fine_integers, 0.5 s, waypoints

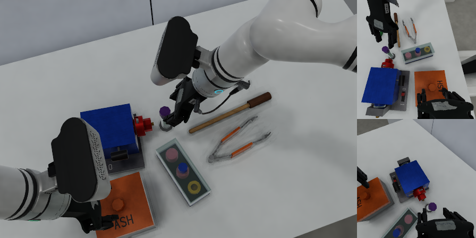R 437 -21 103, 22 36 -91, 85 -52 0, 40. L 292 144 115, 1 -31 -95, -100 0 -1, 42. Camera 170 53 679, 38 -12 -92, -30 -95 0
43736,-2080,10305,-25126,-14081,-5495,4047,29216,14443,11490,20566,-20487,3343,4206

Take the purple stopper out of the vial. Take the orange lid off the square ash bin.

44544,-868,7505,-25082,-14035,-5608,1240,29102,13430,8290,20511,-20509,3206,912
